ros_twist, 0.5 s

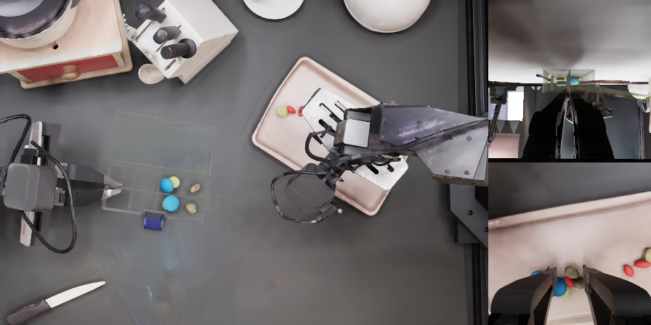R 58 -197 17, 0 0 -100, 67 74 0, 26. L -5 114 37, -9 -89 -44, 99 -10 0, 0. Camera -2 19 702, 4 -12 -99, -1 -99 12

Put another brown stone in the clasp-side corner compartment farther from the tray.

right_twist: {linear: {x: 0.001, y: 0.001, z: 0.000}, angular: {x: 0.01, y: -0.01, z: -0.01}}
right_gripper: {position: 0.000}
left_twist: {linear: {x: 0.000, y: -0.002, z: 0.003}, angular: {x: -0.02, y: 0.00, z: 0.00}}
left_gripper: {position: 0.000}
